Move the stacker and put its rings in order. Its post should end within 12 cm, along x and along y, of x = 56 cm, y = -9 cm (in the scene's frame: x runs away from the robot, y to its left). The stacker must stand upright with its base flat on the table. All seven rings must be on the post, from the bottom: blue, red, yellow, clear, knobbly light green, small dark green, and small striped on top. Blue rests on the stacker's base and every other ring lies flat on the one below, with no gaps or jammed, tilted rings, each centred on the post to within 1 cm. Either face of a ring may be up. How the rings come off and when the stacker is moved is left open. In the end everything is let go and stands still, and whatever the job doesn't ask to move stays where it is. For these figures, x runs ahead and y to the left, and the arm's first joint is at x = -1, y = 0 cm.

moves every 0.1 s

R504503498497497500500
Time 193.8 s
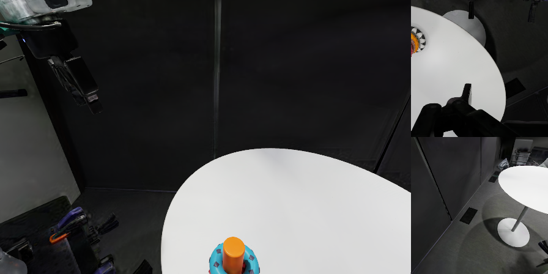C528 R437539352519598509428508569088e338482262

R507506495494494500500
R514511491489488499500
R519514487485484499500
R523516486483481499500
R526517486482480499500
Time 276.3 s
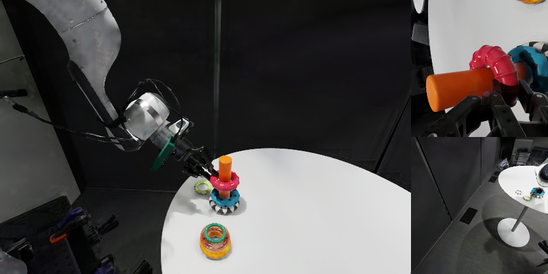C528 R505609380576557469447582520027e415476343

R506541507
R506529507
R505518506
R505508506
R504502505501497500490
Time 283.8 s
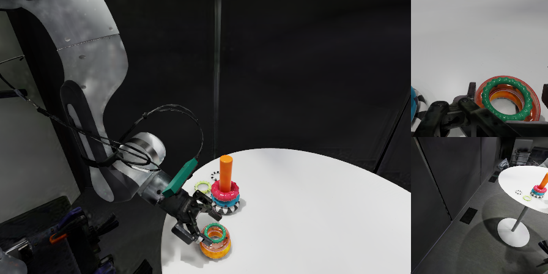C528 R506622340581550470465500406079e422478339

R500503501501500500474
R499501502500500500474
R499499502500499499477
R499498502499499499487
R499499501500500500493
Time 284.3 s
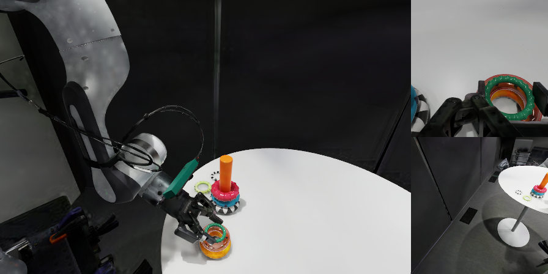C528 R507622340581550470466500406059e422478340

R499499500499500500493
R499499499499500500493
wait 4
R499488499
R499478500
R493473512
R486470523
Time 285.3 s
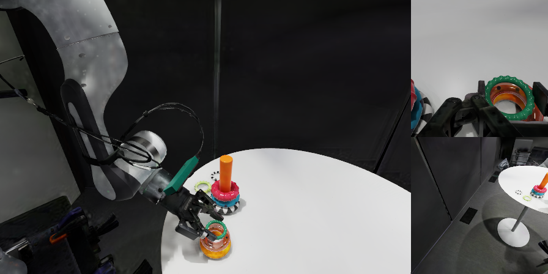C528 R507620342582550470466500406059e421477340

R479478534
R474487541
R474494542
R476498540
R479499541
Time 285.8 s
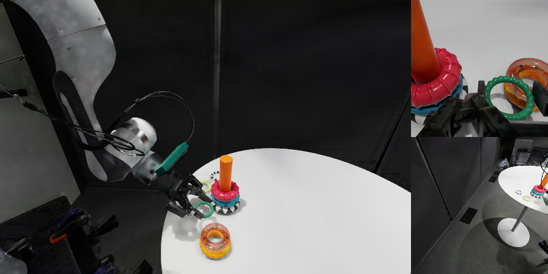C528 R498617357581551472466501406059e415475342

R482500540
R485506538
R486512536
R490518528
R493523522498502499490
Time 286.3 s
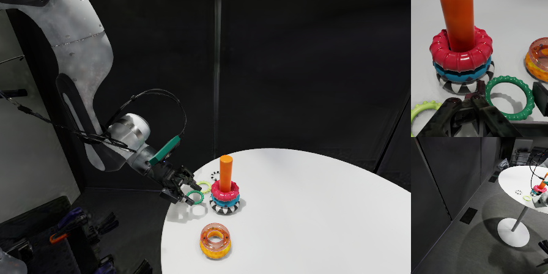C528 R490620371581551472467501406059e413478348

R498518513498502499490
R500518507
R501517504
R501516504
R500513504
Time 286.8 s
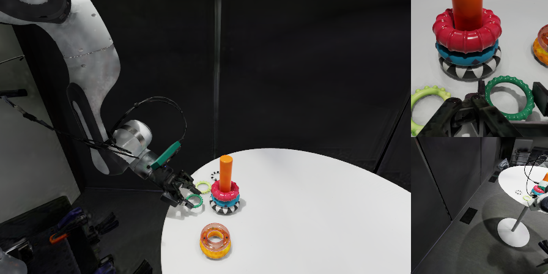C528 R490627373581551471467499406059e415483353

R500511504
R500510503
R500509502
R500509502
R500510503
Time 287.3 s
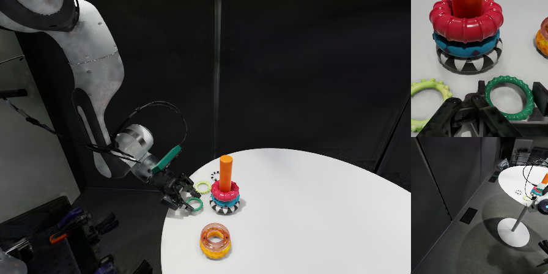C528 R490631373581552471466499406059e416486355

R500508503
R501505503
R501502503
R501500503
R501499503
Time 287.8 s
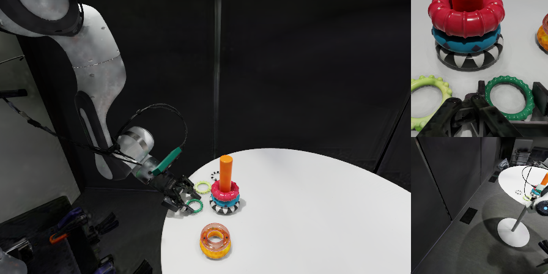C528 R490632374581551470466499406059e417488357

R500500502
hold
hold
hold
R501501498500501501520
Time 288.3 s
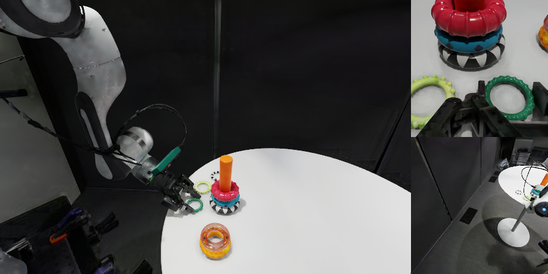C528 R490633374582550471466500406059e417489357

R500500499500500501520
R500500499500500501520
R500500499500500501511
R490494502
R481487504
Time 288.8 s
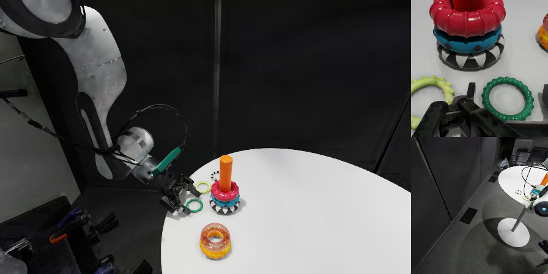C528 R489633374581550470465501406079e417488357

R478480491499500500509
R479473475499500500509
R485474473499499500507
R492475464
R499477458
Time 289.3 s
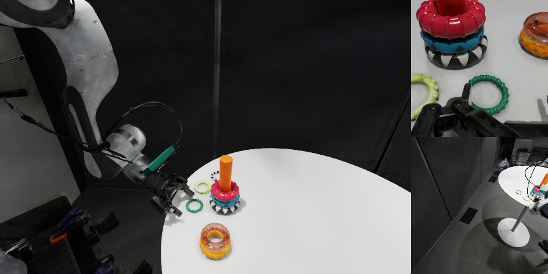C528 R485629368581550469464499407088e415484353

R504480451
R503484461
R505488464
R505491469502498501500
R506493471503498502500
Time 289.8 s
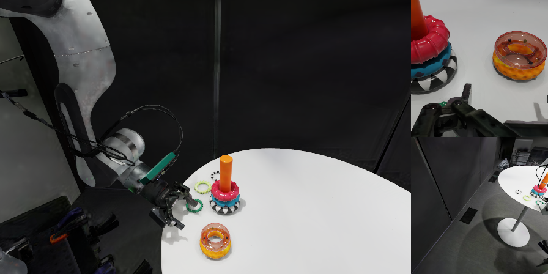C528 R489626354582548468464498407088e416480348

R505494474503498502500
R504494478503498502500
R504496485503498502500
R503498490502498502500
R504499493502498502500
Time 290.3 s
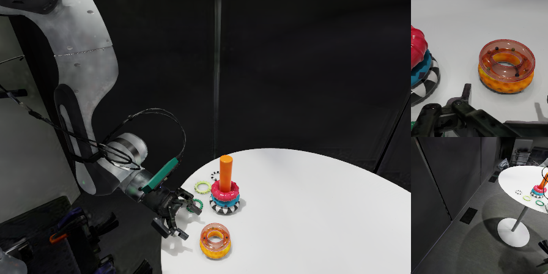C528 R492625347582548468464499407088e418480346

R504500494502498502500
R504502494503498502500
R505503494503498502500
R505504495502498503500
R503504496502498503500
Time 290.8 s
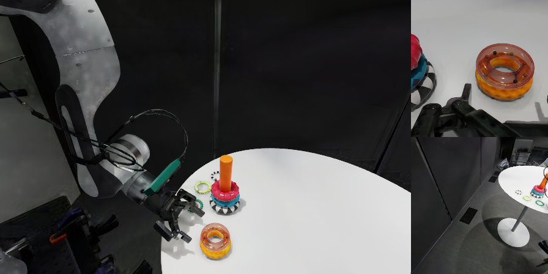C528 R494625345582548468464499407088e419479345

R501503498502498502500
R500503500502498502500
R500503501502498502500
R499503500501498502500
R499503500501498502500
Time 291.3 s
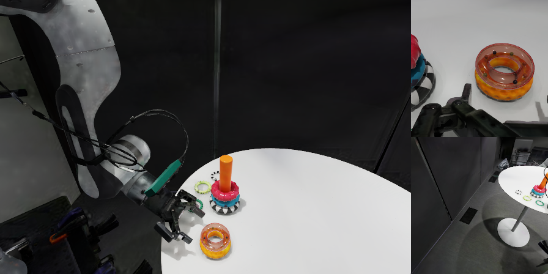C528 R494626345582549469465500406088e420479345

R500502500
hold
hold
R499499501
R499499502
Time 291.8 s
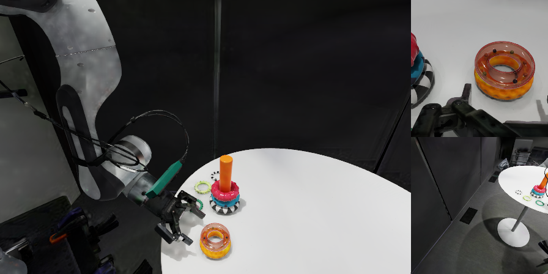C528 R495627344581550470466500406088e420479344

R499499502
R499499501
hold
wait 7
R506503497
R513507494
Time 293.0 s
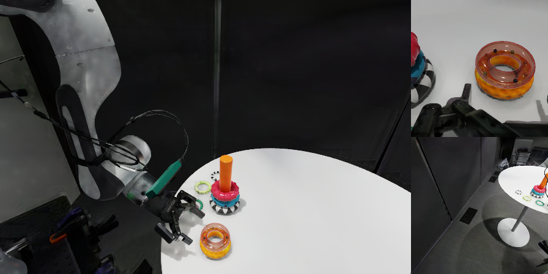C528 R495626344581550470466500406088e420480345

R513507494
R516511494
R517514496
R516514497
R516515497
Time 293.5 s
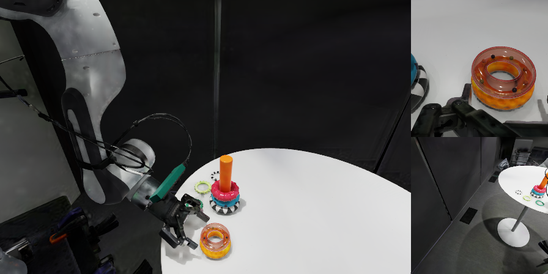C528 R498628342582549470466500406088e421481346

R515514497
R515513498
R514513498
R514513498
R514513498
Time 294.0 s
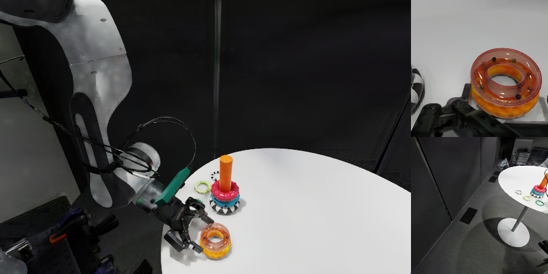C528 R502630341582549470466500406088e424484346

R512511498
R509510499
R507509500
R506508501
R505507501
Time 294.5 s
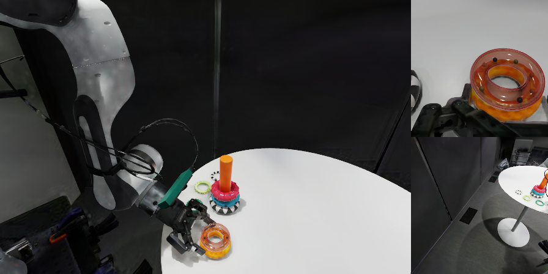C528 R503631340582549470466499406088e425485346

R505507501
R505506501
R503505501501501501482
R501503501501501501482
R499501502500500500484
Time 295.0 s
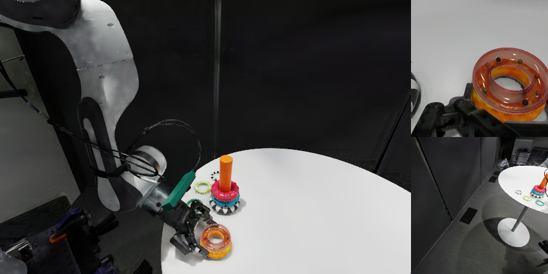C528 R505632340581550470465500406085e426485346

R498501502500500500485
R498501502500500500485
R498501502
R498501502
R498501502
R498501502
R498501502
R498501502
R498501502
R498501502
R498501502
R498501502
R498501502
R498501502
R498490502
R498479502
R498458502
R498437500
R496419497
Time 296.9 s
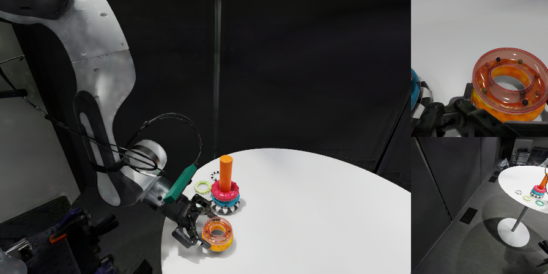C528 R506626343582549472467501406085e423481343

R493409492
R490428489
R487428488
R486429488499502502490
R488423494499502502490
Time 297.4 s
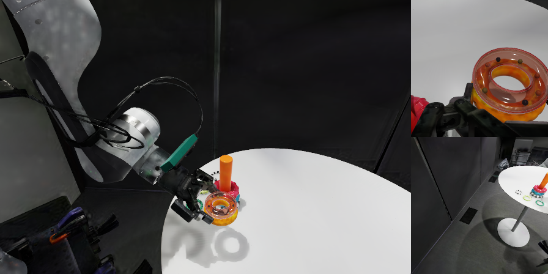C528 R508601343582549471466501406085e411467328

R489418500
R493426517
R495437531
R497460541
R500478547
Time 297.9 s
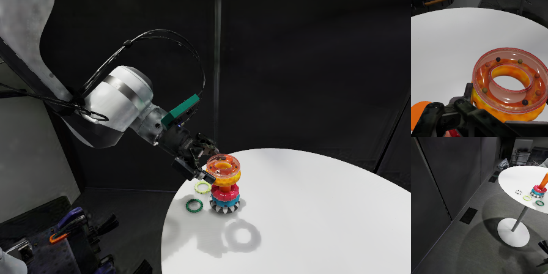C528 R509578353582550472466503406085e399460317

R503491546
R507498545497501501490
R509502541496502501490
R509503536496502501490
R507502525496503501490
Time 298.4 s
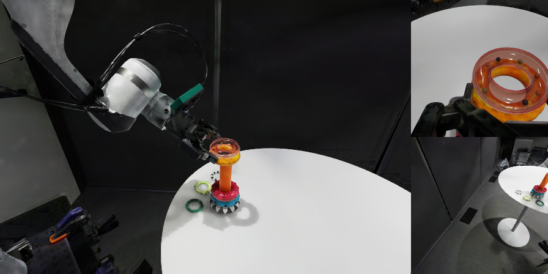C528 R511577370582551474467503406085e402462323

R505503519496503500490
R503504515496503500490
R502504513496502500490
R500503510496502500490
R499503507496503500490
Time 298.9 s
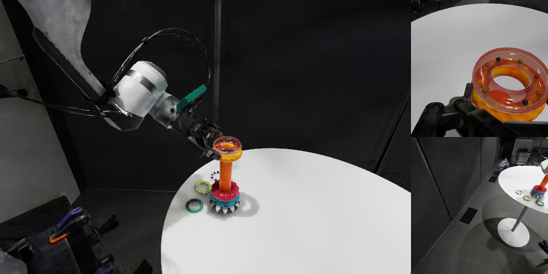C528 R513580376582551474468503405085e405465329

R498503505496503500490
R498504504496503500490
R498505504497503500490
R497505503497503500490
R497504502497503500490
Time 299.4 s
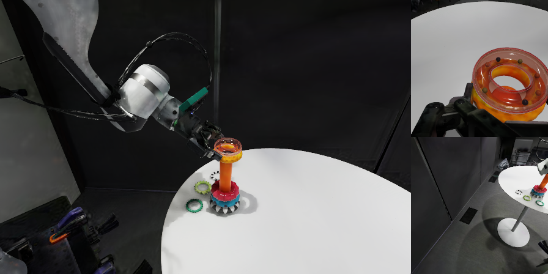C528 R514582379582551473468502405085e407466331

R496501501497503500490
R496499500497503499490
R495497499498503499490
R495497498498503499490
R495496497498503499490
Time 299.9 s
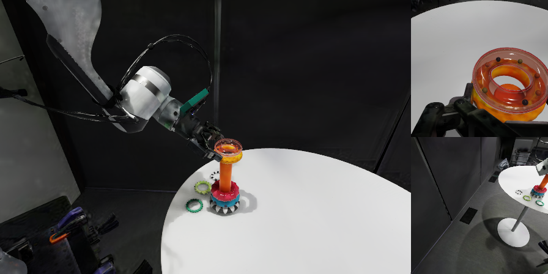C528 R514583379582551473467501405085e408467333

R495496497498503499490
R495497498498502500490
R497498498
R499498498
R501498497
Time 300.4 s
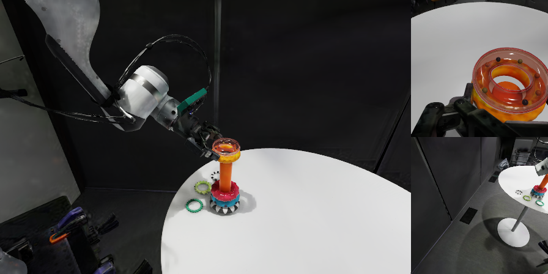C528 R513583379581550470465501406085e407467333

R501499497
R501499498
R501498498
R501498498
R500498498
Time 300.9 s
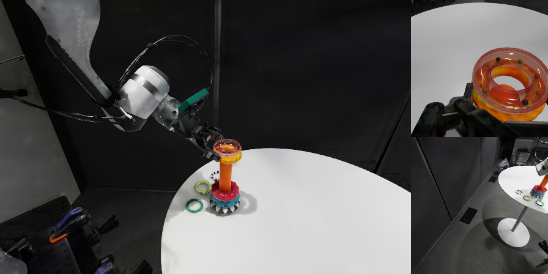C528 R514583378581550469465499406085e407467333

R500498499
hold
hold
R499498501
R499498501
R499498501
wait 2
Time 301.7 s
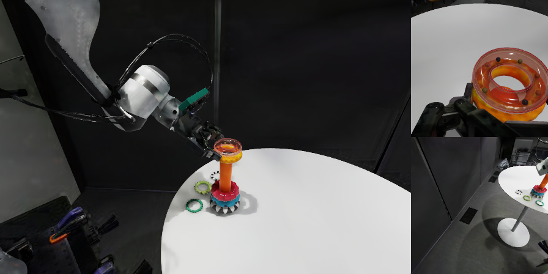C528 R514582378581550469465500406085e407467333

hold
R498502500
R498502499
R499502499
hold
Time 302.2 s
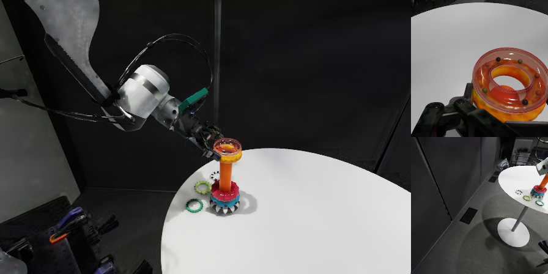C528 R514582378581550470465500406085e407467333

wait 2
R500505499
R500510500
R500517500
R502522501
R504535502
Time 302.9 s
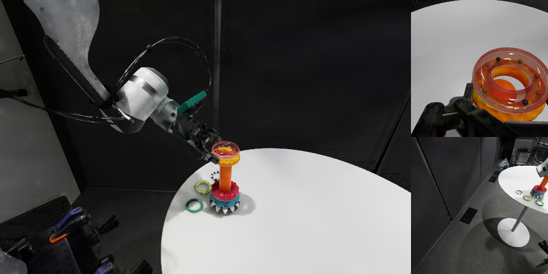C528 R512585377581551470466499406085e407467333

R505547503
R506542504
R508546505
R510547508501501498490
R511547509502501497490
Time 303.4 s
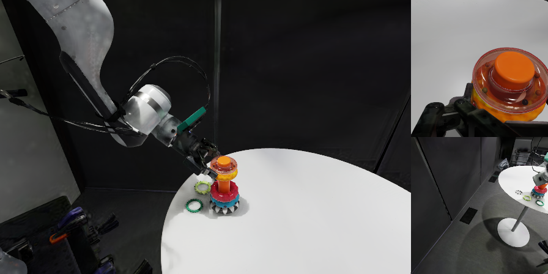C528 R511598376580551470466498406085e412472340

R511548509502501497490
R510549509502501498490
R510537509
R509526509
R509515509
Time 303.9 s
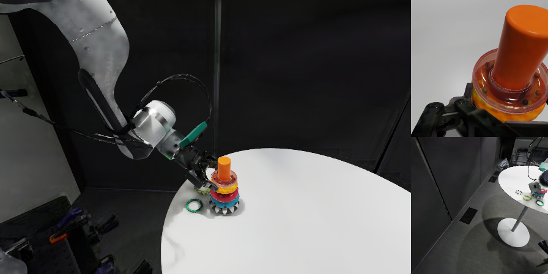C528 R512610376580551469465498406085e417479346

R508509508502500498490
R507508507502500498514
R506508506
R505508505
R503507504
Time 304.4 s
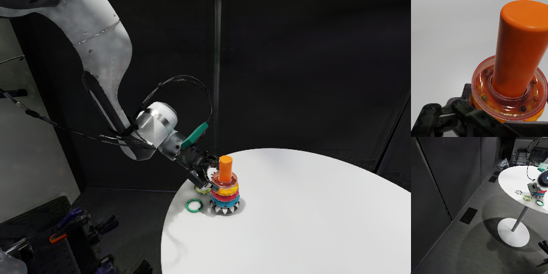C528 R514611378581551470466500406088e418480348

R492503506
R481498509
R468494513
R458491514
R452492515498502499500
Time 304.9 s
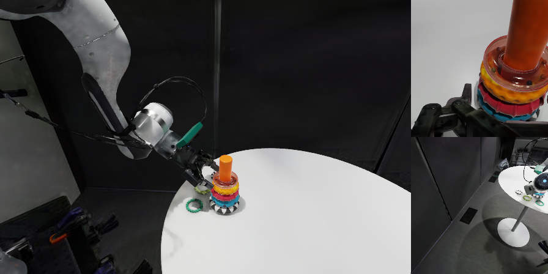C528 R507614385581552473467501405088e417481349

R449493515498503498500
R460492508498503498500
R464497508498503498500
R467504509498503499500
R466510513498503499500
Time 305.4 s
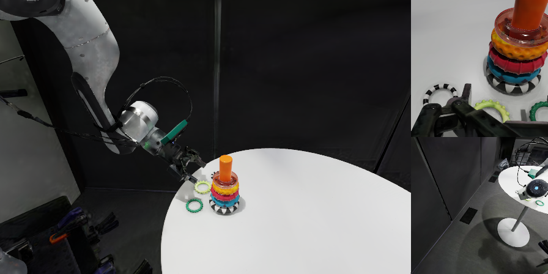C528 R494615393581552473468502405088e412482353

R468516515497503499500
R473517516497503499500
R479517514497503498500
R485514511497504498500
R488510508497504498500
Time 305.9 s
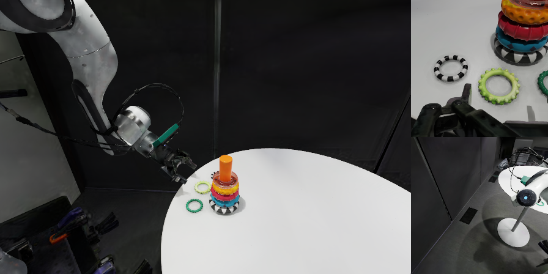C528 R485623400581552473468501405088e411487359

R492505503497504498500
R497503499498503498500
R500502495498503499500
R502502493498503499500
R504502493498503499500
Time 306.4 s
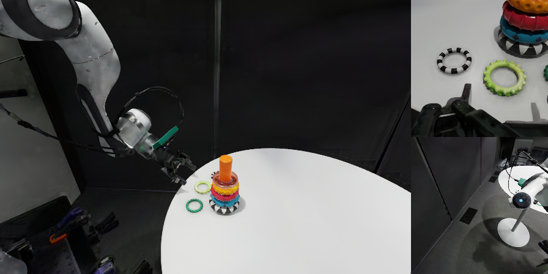C528 R485626402581551473467501405088e411490362

R505503492498503499500
R506504492498503499500
R505502493498502499500
R503500493
R501498494
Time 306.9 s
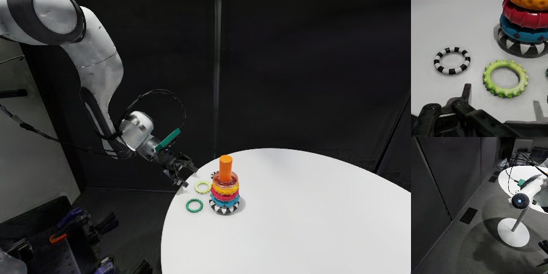C528 R487628401581551472466501406088e412492363

R501497495
R500496495
R500496495
R500496495
R499496495
R499497496
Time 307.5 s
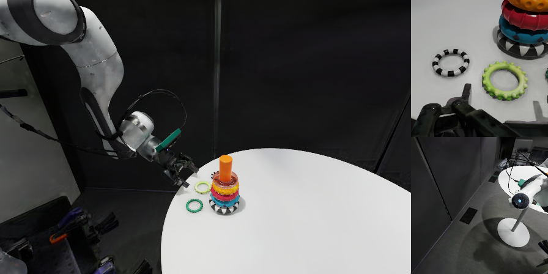C528 R487628401581550471466501406088e412492363

R498497497
R497498497
R497498498
R497498499
R498498499
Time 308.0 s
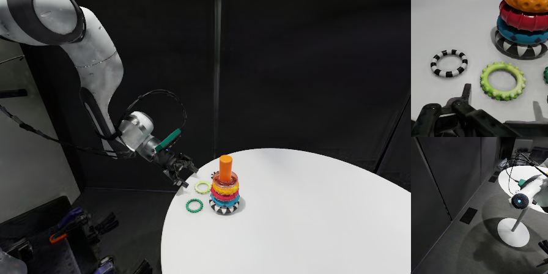C528 R487628400581550470465501406088e412492363

R499498499
R500498499
R500498499
hold
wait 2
R506503498
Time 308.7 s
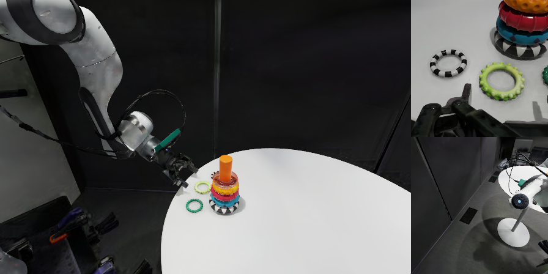C528 R487627400581550470465500406088e412492363

R513507495
R518511494
R520516494
R519519497
R519522500
